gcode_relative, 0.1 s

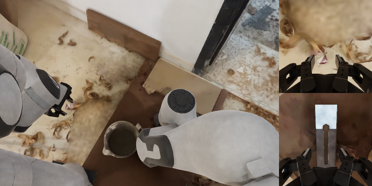R 275 -72 47, 1 1 -100, -67 74 0, 60. L 268 332 28, -2 -22 -98, -99 15 -2, 45. Camera 59 -19 946, 34 8 -94, 24 -97 0

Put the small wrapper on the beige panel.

T1 G91 G1 X2.9 Y-6.4 Z14.2 A0.0 B0.2 C1.3 S59.6
T2 G91 G1 X0.0 Y0.0 Z0.0 A0.0 B0.1 C0.2 S45.2
